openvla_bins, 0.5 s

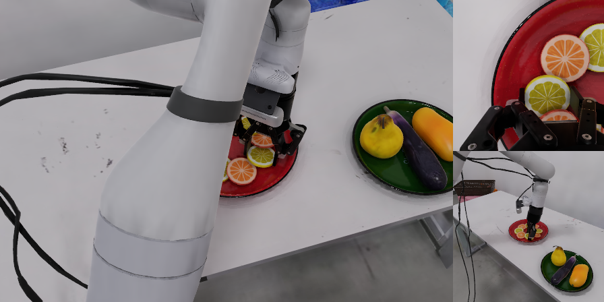R 68 8 833, -7 70 71, -91 -34 25, 57. Camera 707, -4 -58 -81

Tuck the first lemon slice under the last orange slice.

127 129 127 136 133 131 134
